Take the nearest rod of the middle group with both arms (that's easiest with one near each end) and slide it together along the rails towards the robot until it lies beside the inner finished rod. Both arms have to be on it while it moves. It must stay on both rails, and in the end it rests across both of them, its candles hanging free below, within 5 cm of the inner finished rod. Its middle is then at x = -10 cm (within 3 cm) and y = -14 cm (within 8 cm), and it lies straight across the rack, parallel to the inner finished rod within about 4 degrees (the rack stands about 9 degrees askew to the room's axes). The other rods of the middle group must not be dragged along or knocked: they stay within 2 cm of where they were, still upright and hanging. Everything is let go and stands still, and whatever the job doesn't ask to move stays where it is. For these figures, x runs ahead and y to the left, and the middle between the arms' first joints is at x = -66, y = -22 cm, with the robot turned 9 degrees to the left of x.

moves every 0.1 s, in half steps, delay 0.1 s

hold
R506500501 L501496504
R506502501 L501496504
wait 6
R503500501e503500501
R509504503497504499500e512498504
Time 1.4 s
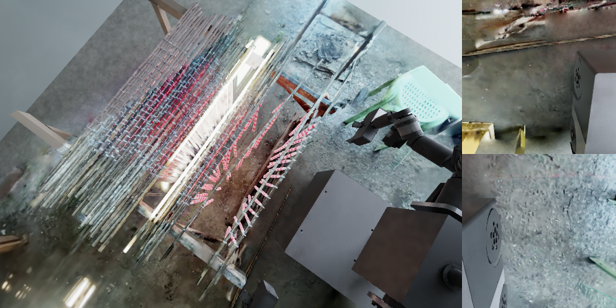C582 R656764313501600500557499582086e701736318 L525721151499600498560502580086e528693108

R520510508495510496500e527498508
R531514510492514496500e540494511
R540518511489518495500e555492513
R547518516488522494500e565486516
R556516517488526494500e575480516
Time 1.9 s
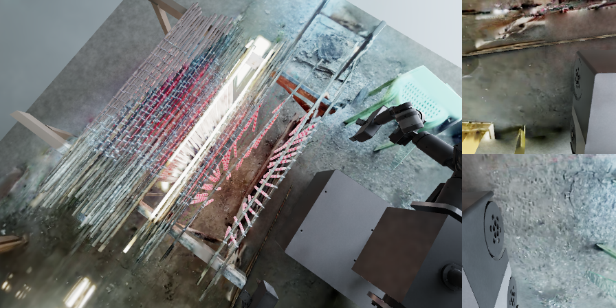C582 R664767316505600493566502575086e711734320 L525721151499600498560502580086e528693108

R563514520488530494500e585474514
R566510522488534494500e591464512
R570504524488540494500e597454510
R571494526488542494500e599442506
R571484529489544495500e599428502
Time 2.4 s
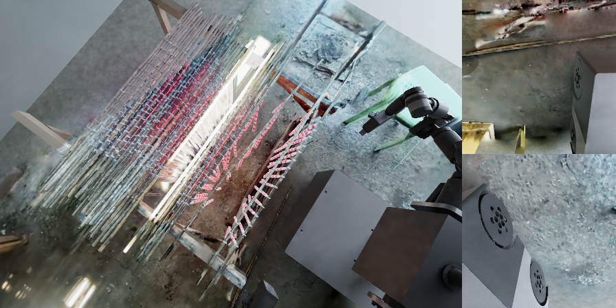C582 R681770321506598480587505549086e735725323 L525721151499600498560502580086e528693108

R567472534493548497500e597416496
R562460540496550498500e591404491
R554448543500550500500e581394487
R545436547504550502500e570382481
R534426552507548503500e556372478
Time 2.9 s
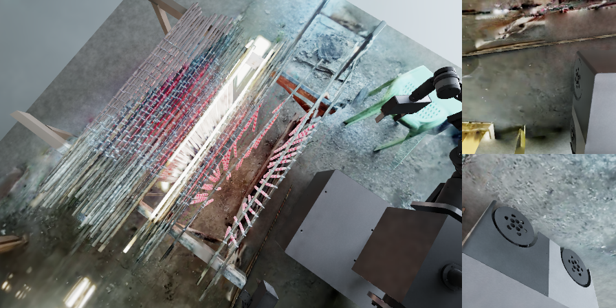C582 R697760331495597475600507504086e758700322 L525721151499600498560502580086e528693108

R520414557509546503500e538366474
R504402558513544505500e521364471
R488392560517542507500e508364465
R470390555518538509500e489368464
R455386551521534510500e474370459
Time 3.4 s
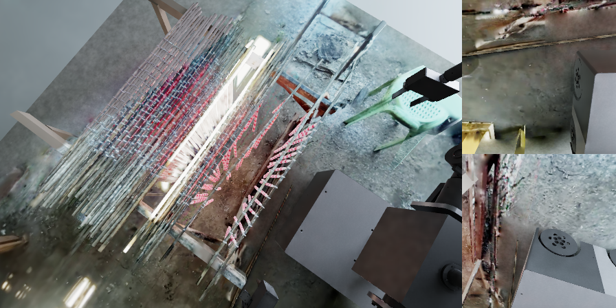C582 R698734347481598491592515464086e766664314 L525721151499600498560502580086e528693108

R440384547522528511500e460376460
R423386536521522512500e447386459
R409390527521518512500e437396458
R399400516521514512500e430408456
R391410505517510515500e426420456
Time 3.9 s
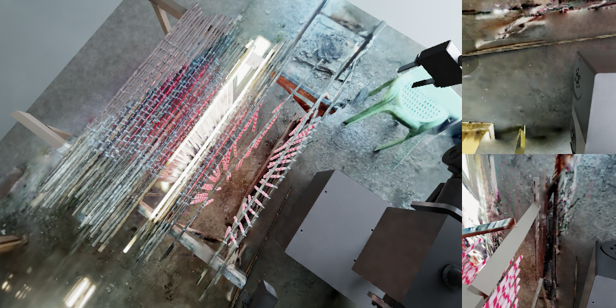C582 R678703357469594516578535448086e753633303 L525721151499600498560502580086e528693108

R388420493515506514500e425432459
R387432484514504513500e427444461
R391446476512502511500e429454464
R397456471510500510500e434462465
R409466471507498510500e441472471
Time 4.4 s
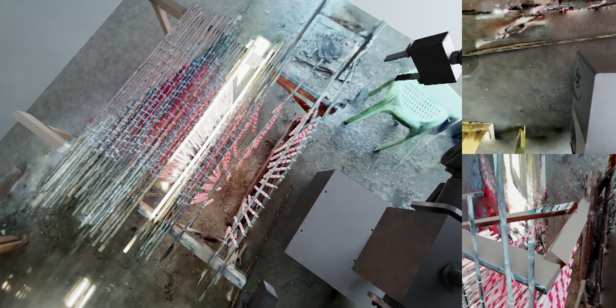C582 R648684354459586530570551450086e735617292 L525721151499600498560502580086e528693108

R423476470505498507500e450478474
R439484475503498505500e459484480
R455492480503498505500e473490485
R475496488e484494491
R491498494e493498497
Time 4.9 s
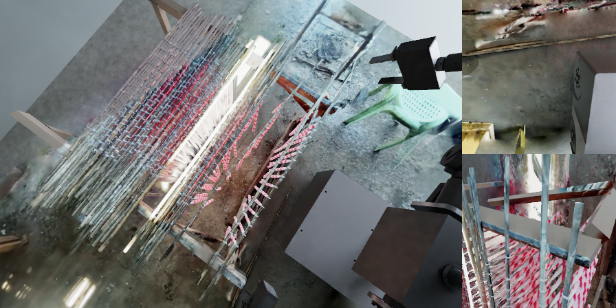C582 R631678348453582533567558453086e724612286 L525721151499600498560502580086e528693108

hold
hold
hold
hold
R497504502500500500460 L500490500504496499495
R492506503499500498460 L498480501509492499495
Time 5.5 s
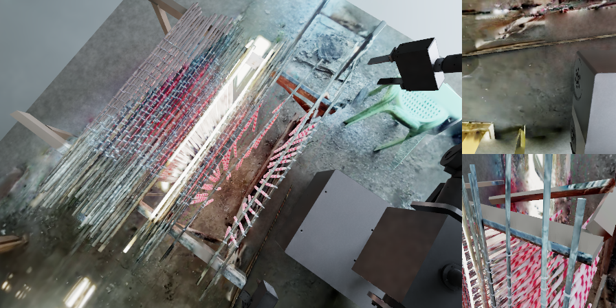C582 R630678347453582533567558453074e722612286 L525720151499600499559502581085e528692107

R483510507498500497477 L495460503517486500494e499460457
R475516510498502497489 L492442506526478502494e502448443
R469522512 L480430509530468501494
R464522515498502497500e464508530 L470424516533462502494
R464524515e460510533 L455432526532458504494
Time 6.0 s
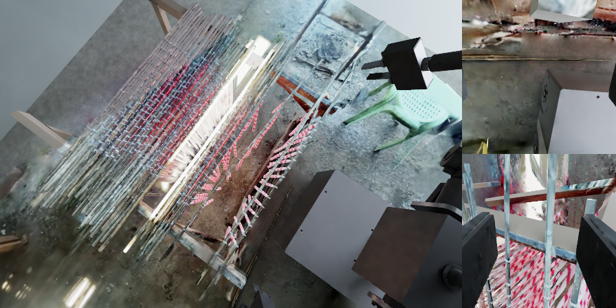C582 R623682350455583532568555452041e715612289 L522706153496598520541483590075e528685099

R464526515498502497500 L443440534531454503494
R463526516498502497500 L434456538527452501494
R461526515498502497500 L426468541523452498494
R461526515 L423480544520454498494
R463528513498502497500 L420488546518454497494
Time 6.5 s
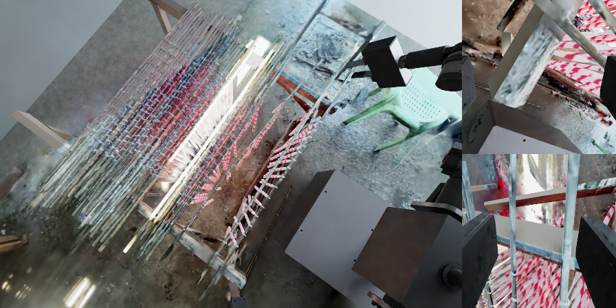C582 R614689355458585532568553449040e703615295 L504694163481590539498460591065e528681099

R464528515 L417496545515456497494e495514549
R464528515499502498500 L416502544513458498494e497516556
R466530514 L417510545513458498494
R465530512499502498500 L418512543513460498494
R466528514 L420516539512464499494
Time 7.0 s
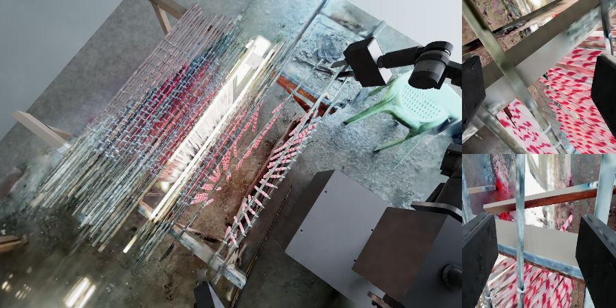C582 R604696359460586531568551447040e691620299 L481694175465584540461448576055e527683110

R468530513499502498500 L421518538512466499494
R472528509 L429518535512470499494e504512548
R476526507 L437520532510474500494e506514547
R481520508 L449518528510480500494
R483516507500502500500 L459514521507486500494
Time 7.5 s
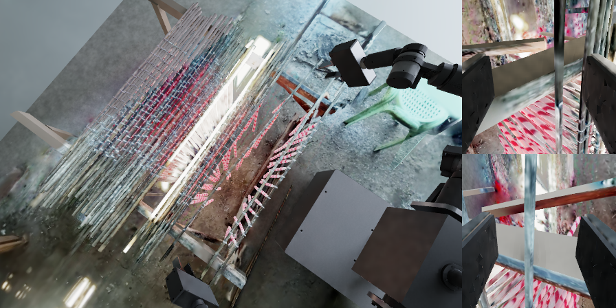C582 R596703362461587532568550446040e682625302 L461698184454580538442441555045e528685120

R488512504 L473510514504490499500
R494508502 L484506509504494499500
R498504501 L491502504
L498502501e502504510
Le502506510
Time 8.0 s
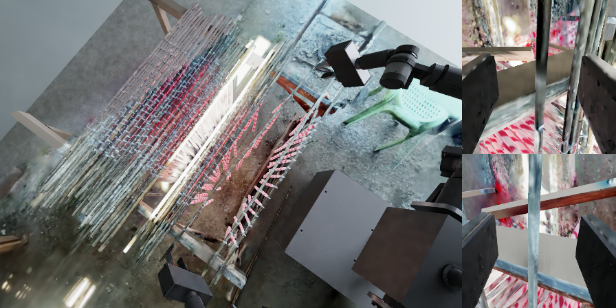C582 R594705363461586532567550445040e679627302 L456701187452579538438439549042e528685122

hold
hold
hold
R495506503500500500486 L496506505500500500495
R490514507500500500486 L493514507500500500495
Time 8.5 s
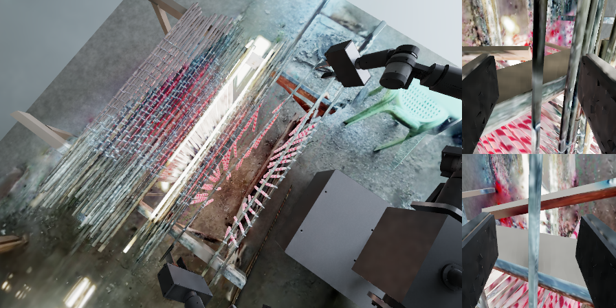C582 R594705363461586532567550445035e679627303 L456701187452579538438439549040e529686124

R488522511499500498495 L489522512500500500494
R486526512 L487528516500498500494
R487530509 L484528516500500500494
R487530509 L483528514500500500494
R488528511 L485526513500500500495
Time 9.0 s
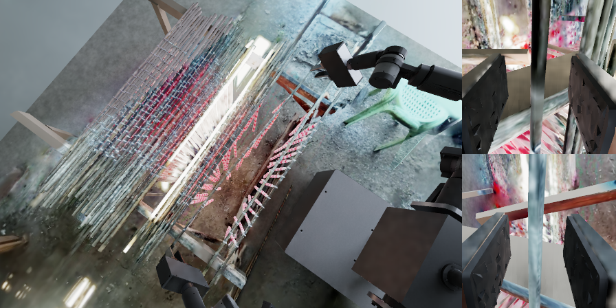C582 R590711366462587531567549445027e675631305 L452707191451579538438439548030e529688126

R490526510 L486524512e506506520
R490522507 L488522511e506506520
R492518506 L492518510
R496512505 L495510506
R497508502 L495506503
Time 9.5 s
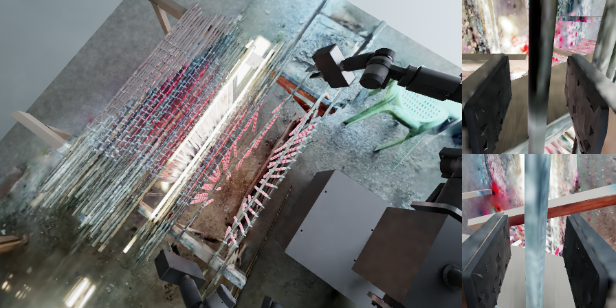C582 R588717368462587531567549445026e671635307 L449713193451579538438439549028e530689129

R498504501500500500473 L498504501500500500495
R500502500500500500473 L500502500500500500495
R500500500500500500491 L500500500500500500494
R500500500500500500491 L500500500500500500494
R500500500500500500491 L500500500500500500494
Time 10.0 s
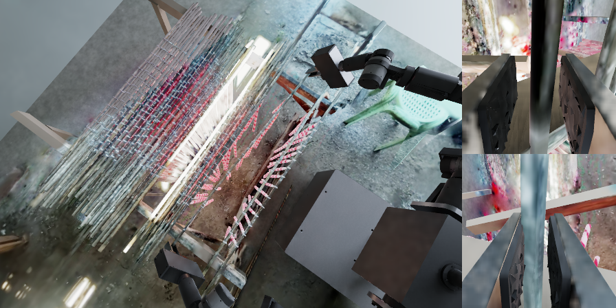C582 R587718368462587531567549444010e671636307 L449714194452579537438439549021e530689129

L500500500500500500494
L500500500500500500494
L500500500500500500494
L500500500500500500495
L500500500499500498495
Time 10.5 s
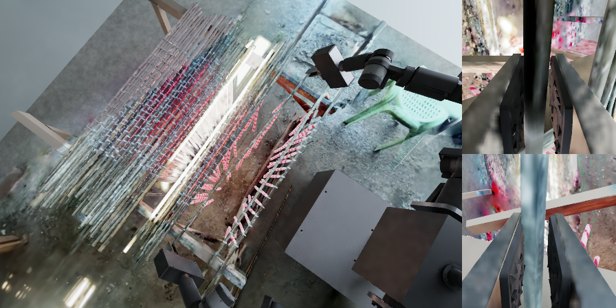C582 R587718368462587531567549444010e671636307 L448713194451579538438438549011e530689129

L500500500499498498495
L501498502500498500495
L500500500502498499507
hold
hold
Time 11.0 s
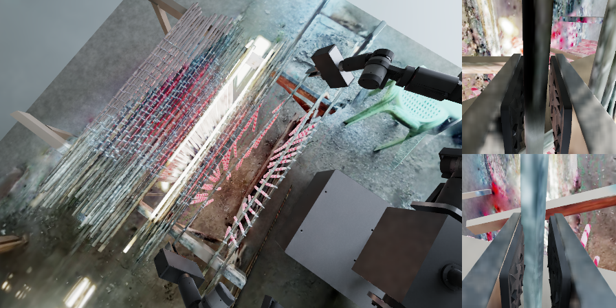C582 R587718368462587531567549444010e671636307 L448713194451579537438439549011e530689129

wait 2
L502500499
R502500499 L505500497
R507500495 L512500492497500499500
R508498494503498501491 L516500489
R512498492 L520498486499498498500
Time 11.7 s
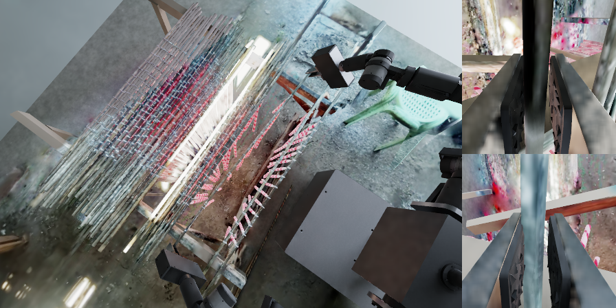C582 R588718368461587532567550445010e671635307 L450713193451580536437439549011e530690129

R514500493 L523500484498498497500
R516500491500498500490 L528502481498498497500
R516498489 L531500478498498497500
R518498487501496502490 L535500476498498497500
R520498486e528484502 L536500475498498497500
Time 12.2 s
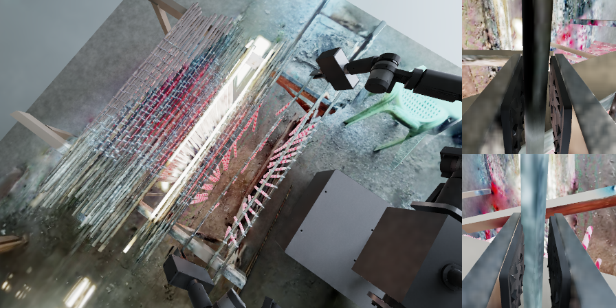C582 R592718365461586532568551447010e676631306 L458713187453582533435443550011e530694126

R520498486500496500490 L535502476e505526497
R519500489 L535500476499496498500e504526499
R518500487501496502490 L535502476
R518498487 L533500477499498498500
R516498491 L530500479498498497500
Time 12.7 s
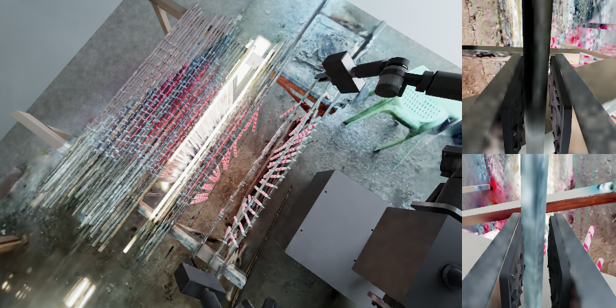C582 R597718362459586531569552449010e682627305 L467713181454583530432445549011e531700124

R513500491500496500490 L526500482
R512500492 L521500485
R510500493 L516500489499498498500
R507498495 L512500492
R505500497 L508498497
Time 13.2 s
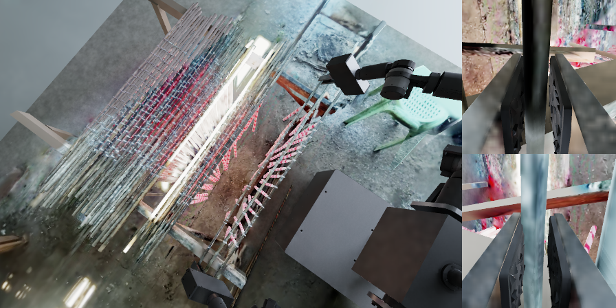C582 R600718360458586530569552450010e685625305 L473713177455585529431447549011e531702122

L503500498
hold
hold
hold
R500500500502498499514 L500498500502500499514
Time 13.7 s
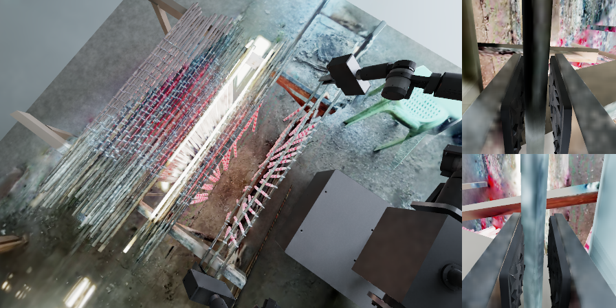C582 R601718360458586530569552450010e686625304 L474713176455585528430447549011e531703122

R500500500502498499505
R500500500500500500495 L500500500498502501495
L500500500498502501494
hold
hold
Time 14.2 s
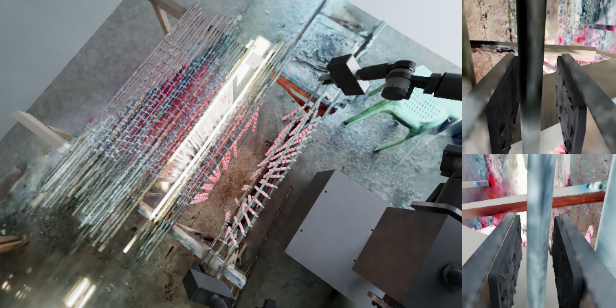C582 R600718360458585530570552451015e686625304 L474713177455584529430446548018e531703122

hold
R503492498 L503492498
R507484495 L508484494502500499500
R512470489 L516472491
R519460485501500502500 L521460488
R525450483503500505500 L525452483502500503500
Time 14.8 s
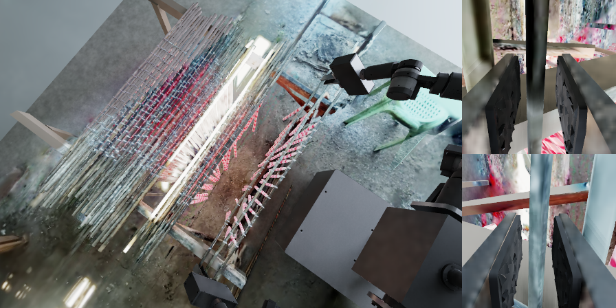C582 R602713357458585531570552452015e689622302 L476709175456585530430447548018e530701122

R528446481506502508500 L530448479505500507500
R533450477507500510500 L537452477506500508500
R538452474507500510500 L541456474506500508500
R538462474506500508525 L538468474503500505523
R536472475506500508525 L538476474502500503523
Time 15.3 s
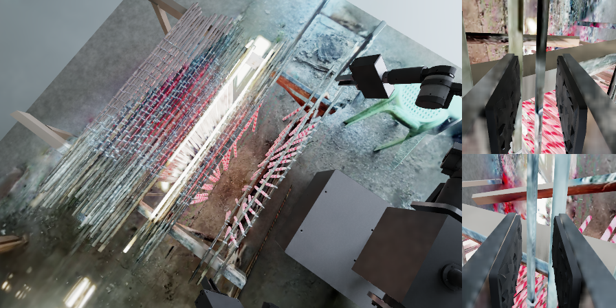C582 R611701350452581534566559454024e702615293 L486696169451581533433441546027e530697122

R527482483503500505540 L526486482502500503540
R516488489501500502540 L516492489502500503540e496496481
R507494495501500502522 L508498494501500502522e496496481
R502500499501500502508 L501500497498500501507
R500500500
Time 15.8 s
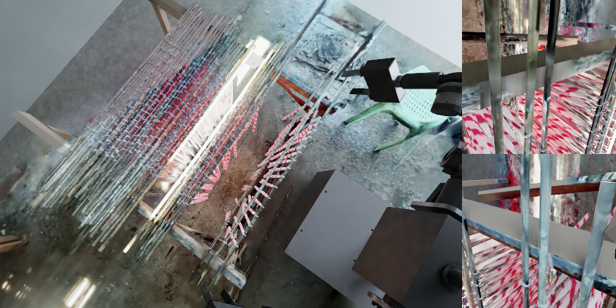C582 R616698347450578536564562455084e709612288 L491693165449579534435439544085e529697120

hold
hold
hold
hold
hold
